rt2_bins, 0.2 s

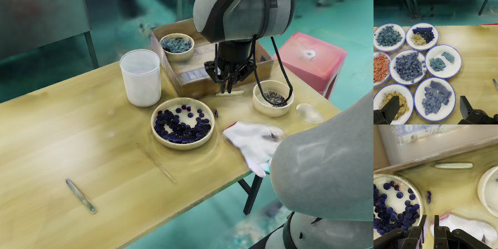R 421 -427 122, 3 3 -100, -42 -91 -4, 14. L 348 361 404, 48 -2 -87, -1 -100 1, 88. Camera -43 -1 702, 54 -35 -76, -54 -84 1

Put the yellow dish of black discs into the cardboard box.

0 133 128 115 130 127 145 196 128 128 128 128 128 128 0
